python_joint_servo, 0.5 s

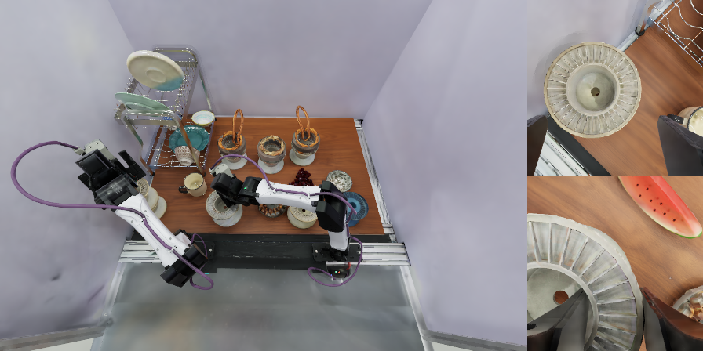R joints 72 111 92 -36 21 24, 197 134 144, 51 39 -77, 65 -76 4, 39. L joints 47 52 74 -57 2 1, 170 478 321, 58 58 -58, 70 -71 0, 86. Camera -182 5 961, 50 0 -86, 1 -100 1
right.servo_j([1.255, 1.942, 1.604, -0.620, 0.374, 0.416])
right.gripper.move(0.039)
left.servo_j([0.814, 0.911, 1.298, -1.003, 0.031, 0.025])
left.gripper.move(0.086)

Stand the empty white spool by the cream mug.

right.servo_j([1.317, 2.181, 1.888, -0.627, 0.425, 0.473])
right.gripper.move(0.000)
